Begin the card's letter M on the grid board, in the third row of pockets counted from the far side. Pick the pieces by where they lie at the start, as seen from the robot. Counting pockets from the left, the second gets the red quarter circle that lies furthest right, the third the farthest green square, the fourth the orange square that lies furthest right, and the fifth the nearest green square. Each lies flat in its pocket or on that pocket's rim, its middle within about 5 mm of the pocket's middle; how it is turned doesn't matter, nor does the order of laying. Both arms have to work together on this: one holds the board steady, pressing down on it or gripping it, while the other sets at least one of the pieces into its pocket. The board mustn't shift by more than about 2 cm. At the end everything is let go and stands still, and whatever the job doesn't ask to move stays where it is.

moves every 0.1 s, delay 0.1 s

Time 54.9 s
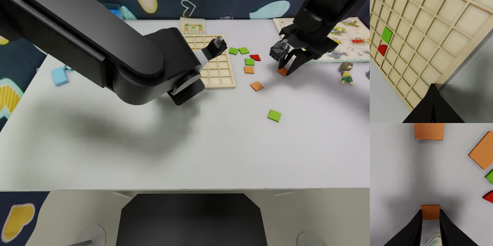C561 R568581332499600501450499587023e616504289 L497579320501585553554544429000e439498311

R496482513500503500500 L497503501
R493478529501506499500 L497503501
R495483530502506499500 L497503501
R487486525502506499500e475479513 L497503501
R481487522501508500500e470475514 L497503501
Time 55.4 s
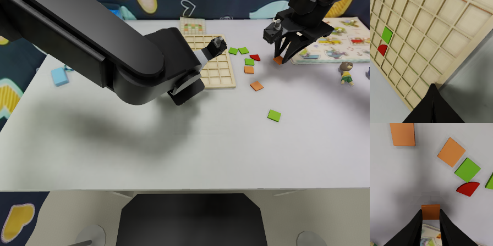C561 R564575338498600499454500589023e610499292 L497579320501585553554544429000e439498311

R476483528502508498500 L497503501
R482486521502505499500 L497503501
R484490517502506498500 L497503501
R478492514501510500500 L497503501
R470489518503508498500e473493511 L496503501
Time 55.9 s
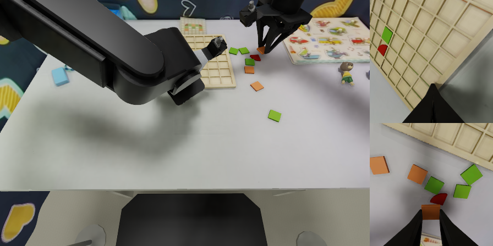C561 R552572344498600498466501594023e597491298 L497579321502585553554544429000e439498311

R477489514503504499500e483499508 L497503501
R476493511502505502500 L497503501
R472496510501509501500 L497503501
R465497510501507499500 L497503501
R475496507501503499500e485506508 L497503500
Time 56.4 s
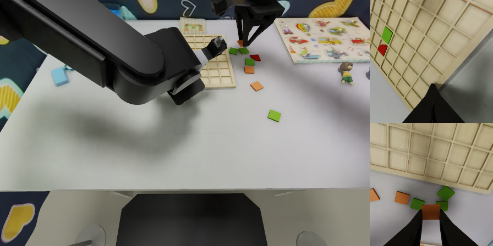C561 R538570347499600499476501597023e587490302 L497579321501585553554544429000e439498311

R478494509502505500500e491509506 L497503500
R470498508501510504500 L497503500
R466502506500508501500 L496503500
R472501503500503501500 L497503500
R474504504500504500500e484509507 L497503500
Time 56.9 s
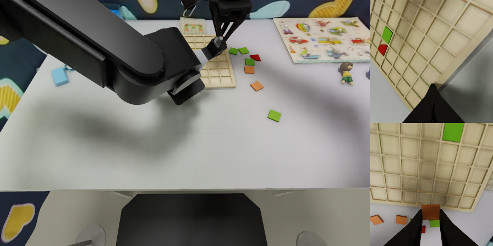C561 R523568349499600500485500599023e578491306 L497579321501585553555544429000e439498311

R476506505500508500500e485511507 L497503500
R469506503500507503500 L497503500
R469502501500504502500 L497503500
R482499503500503502500 L497503500
R490503506501504501500 L497503500
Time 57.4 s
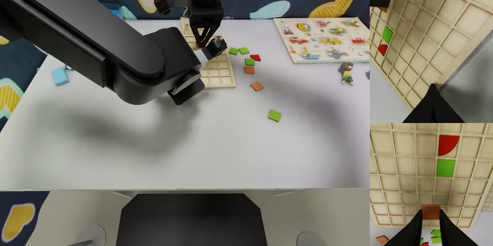C561 R511571348500600500493500600023e569494309 L497579321501585553555544429000e439498311

R490506506501504501500 L497503500
R489507504500503501500 L497503500
R488507503 L497503500
R490505504500503501500 L497503500
R495503505500503501500 L497503500
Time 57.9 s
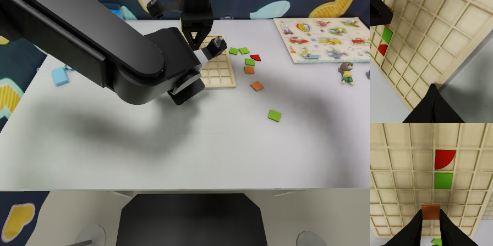C561 R507573349501600500497500600023e566495310 L497579321501585553555544429000e439498311

R497503506 L497503500
R498505508 L497503500
R498507508 L497503500
R498505506 L497503500
R498502505 L497503500
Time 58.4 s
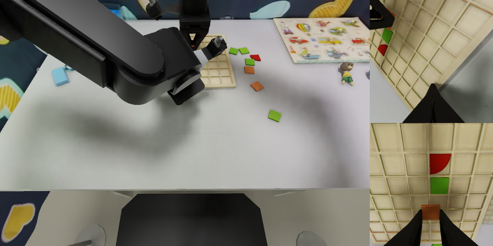C561 R507575350500600500499500600023e564497310 L497579321501585553555544429000e439498311

R499500505 L497503500
R499500504 L497503500
R499500504 L497503500
R499501503 L497503500
R499501502 L497503500
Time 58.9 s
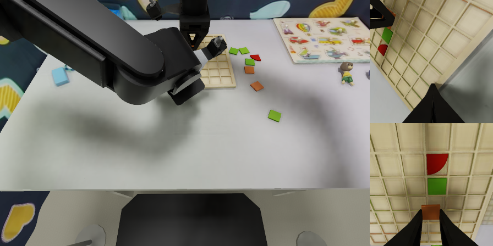C561 R507576351500600500500500600023e564498310 L497579321501585553555544429000e439498311

L497503500
L497503500
L497503500
L497503500
L497503500
R499501501 L497503500
R499504503 L497503500
R499504502 L497503500
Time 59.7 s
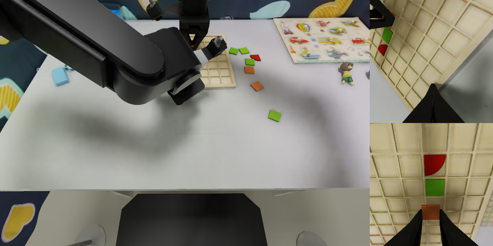C561 R506577352500600500500500600023e563498311 L497579321501585553555544429000e439498311

R500504502 L497503500
R500504503 L497503500
R500504503 L497503500
R500504502 L497503500
L497503500
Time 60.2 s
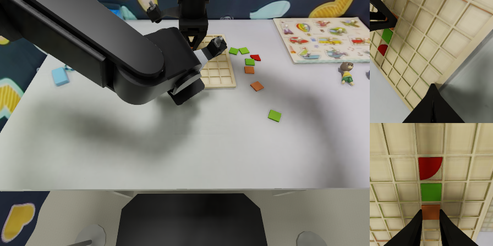C561 R506579353499600500500500600023e562500311 L497579321501585553555544429000e439498311

L497503500
L497503500
L497503500
L497503500
L497503500
L497503500
L497503500
R500499499500501500514 L497503500
R500499499500501500512 L497503500
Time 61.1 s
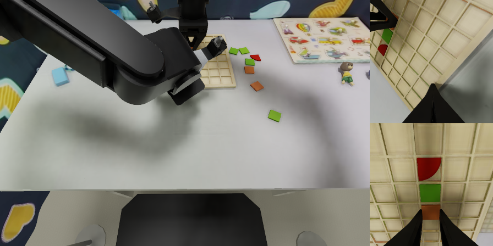C561 R506579353499600500500500600025e562500311 L497579321501585553555544429000e439498311

R500499499500500500507 L497503500
L497503500
L497503500
L497503500
L497503500
L497503500
L497503500
L497503500
L497503500
L497503500
L497503500
L497503500
R500497500 L497503500
R500495500 L497503500
R500492500 L497503500
R499487500 L497503500
R509477501501503500500 L497503500
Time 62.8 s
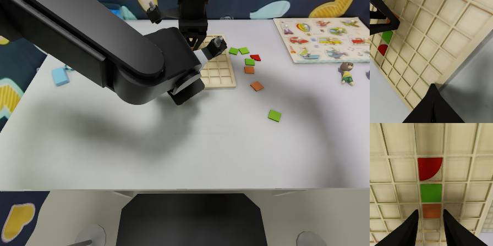C561 R506579353500600500500500600034e563500311 L497579321501585553555544429000e439498311

R519469503501506500500 L497503500
R531473497501507501500 L497503500
R535482491501507501500 L497503500
R534489482500505500500 L497503500
R518493486 L497503500
